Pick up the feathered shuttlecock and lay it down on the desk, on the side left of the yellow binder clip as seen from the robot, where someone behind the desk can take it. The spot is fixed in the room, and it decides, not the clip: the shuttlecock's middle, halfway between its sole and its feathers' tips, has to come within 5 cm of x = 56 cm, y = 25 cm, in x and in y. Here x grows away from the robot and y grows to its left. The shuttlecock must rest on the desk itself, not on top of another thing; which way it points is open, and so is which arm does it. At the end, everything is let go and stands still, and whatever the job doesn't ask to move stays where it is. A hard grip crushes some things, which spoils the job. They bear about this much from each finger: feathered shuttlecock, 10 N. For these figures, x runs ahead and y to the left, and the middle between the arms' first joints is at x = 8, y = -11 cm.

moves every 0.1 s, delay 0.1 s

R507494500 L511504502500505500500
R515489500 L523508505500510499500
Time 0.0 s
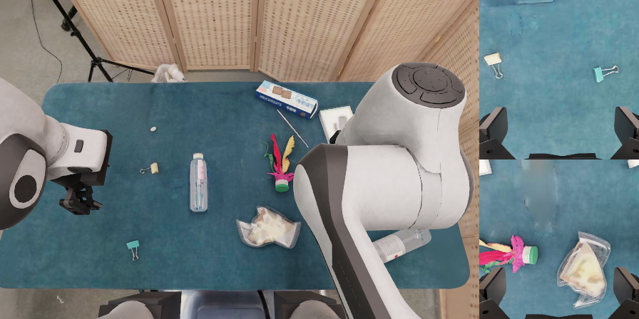C569 R549644294502600500502500400085e551560176 L424646289502600498503497400085e426560174

R531478500 L546515509500517499500
R545468499 L565523513500522498500
R551464498 L578532516499527497500
R550464497 L583538517498529497500
R540471496 L583541518496531497500
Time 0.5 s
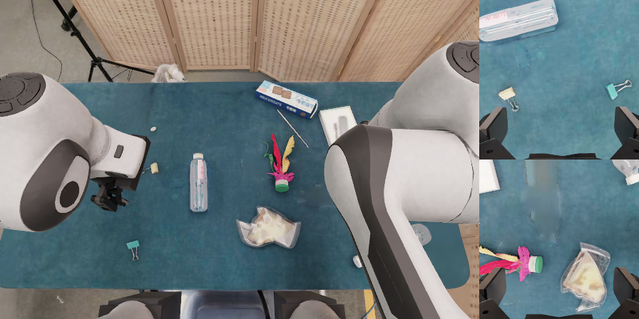C569 R562634296501600501502501400085e551560176 L445650293502600500478501402085e424558180

R530479496 L583540519496532497500
R518489496 L583538521495534497500
R511495496 L584537523495535496500
R507499496498499499500 L585538523495536496500
R506501496498499499500 L585539523495536496500
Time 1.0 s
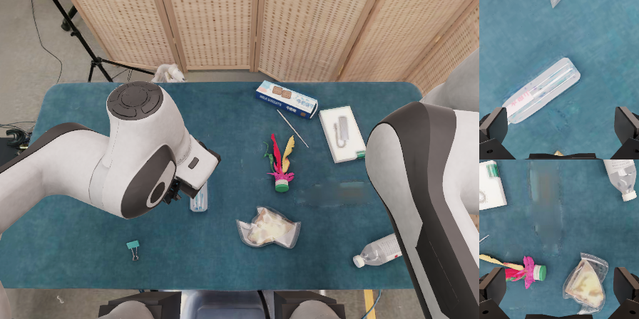C569 R568629296501600502501502400085e551560175 L474662299503600498440500420085e427553200

R506501496498499499500 L585541522495536497500
R506501496498499499500 L586542522494535497500
R505500496 L585544522494535497500
R504500498 L584545523495534498500
R503500499 L581549523496533499500
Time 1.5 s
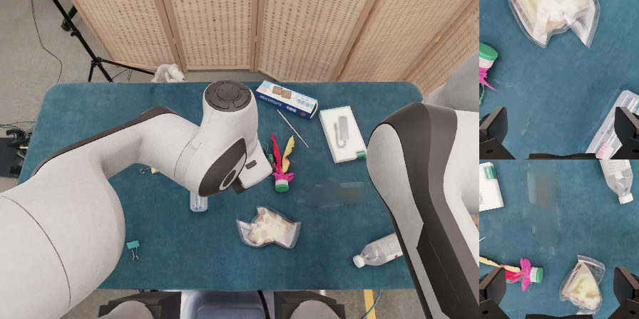C569 R569629294502600500502500400085e550560175 L504674304505600492412500452085e438555225

L580551522496532499500
L572553520496530499500
L565554518497529499500
L546549514497525499500
L532542510498523500500
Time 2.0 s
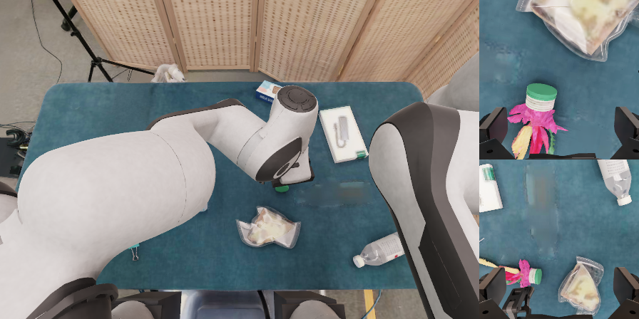C569 R570629294502600500502500400085e550560175 L528690309502599487401500486085e451565246

L518528508499516500500
L509516507499510500500
L505507506500506499500
L503503504500504500500
L501503503500504500500
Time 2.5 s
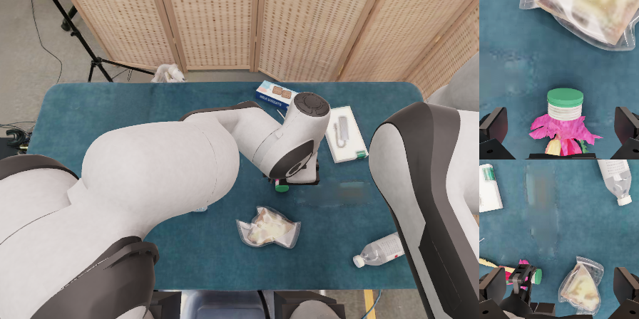C569 R570629294502600500502500400085e550560175 L532696310501599486400500497085e456571253

L501504502500503500500
L500504502
L501504501
L501504501
L501503501
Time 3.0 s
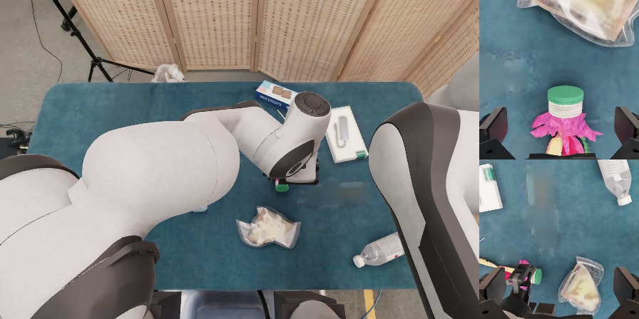C569 R570629294502600500502500400085e550560175 L532697311500599486400500500085e456571253

L501502501
hold
hold
hold
hold
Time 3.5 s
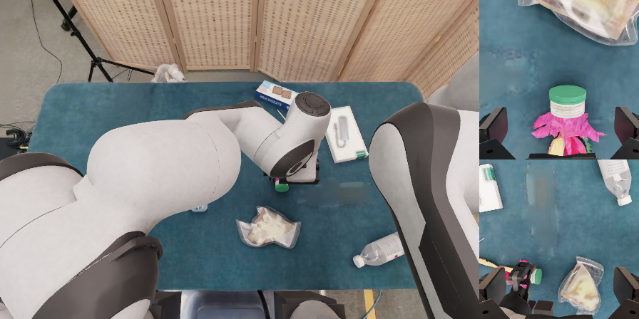C569 R570629294502600500502500400085e550560176 L533698311500599486400500500085e456572254

hold
hold
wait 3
L496510498500500500483
L494521498500500500483
L494534496500500500485
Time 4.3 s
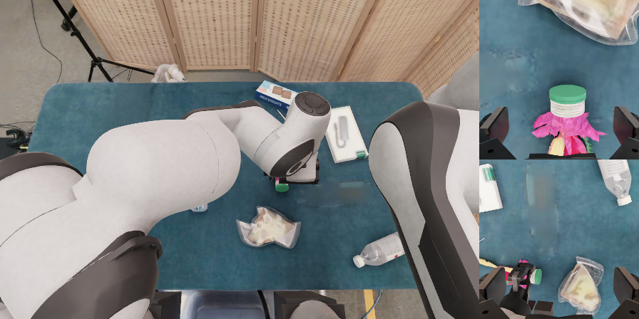C569 R570629295502600500502500400085e550560176 L532698311500599485400500500069e456573255

L495544495
L497545495
L498542496
L499532497
L499523499
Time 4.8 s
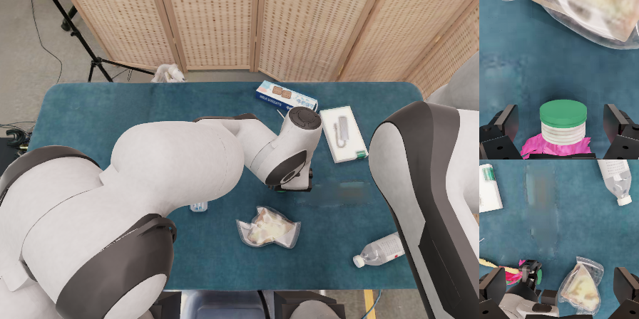C569 R570629295502600500502500400085e550560176 L531712309500599484400500501068e458577259

L500513500
L500506501
L500502502
L500501502
hold
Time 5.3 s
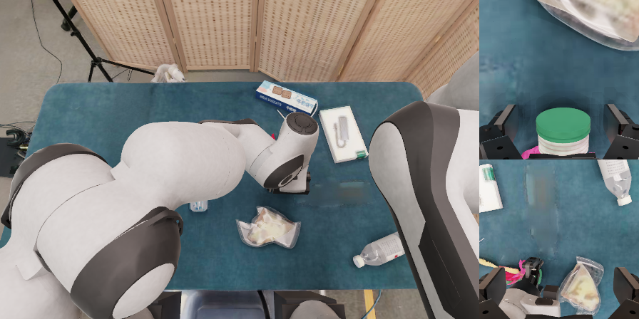C569 R570629295502600500502500400085e550560176 L531715309500599484400501501068e459579261

hold
L499501499
L499501498
L498500497
L498499498
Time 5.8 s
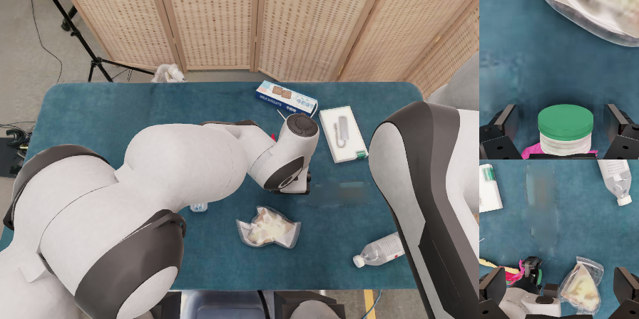C569 R570629295502600500502500400085e550560176 L532716309500599486400500500068e460579260

L498498499
L498498500
L499497500
L499497500
L499497500500500500466
L499497500500500500466
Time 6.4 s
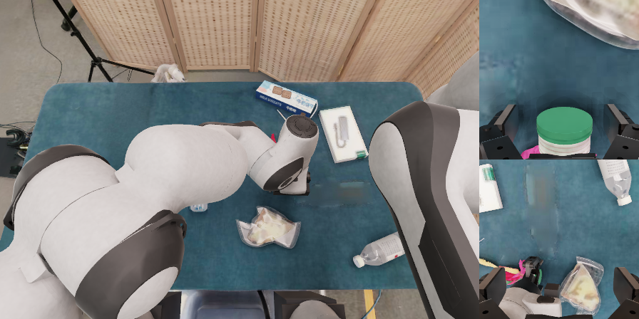C569 R570629295502600500502500400085e550560176 L531716309500599486400500500066e460579260

L499498500500500500469
L499498499500500500484
L499499499
hold
hold
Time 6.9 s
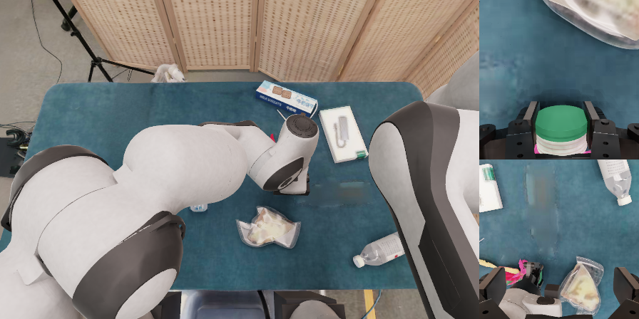C569 R570629295502600500502500400085e550560176 L531715309500599486400500500034e460578259

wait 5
L500492500
L500484500
L500468500
L499454498
L498440497
L498431495
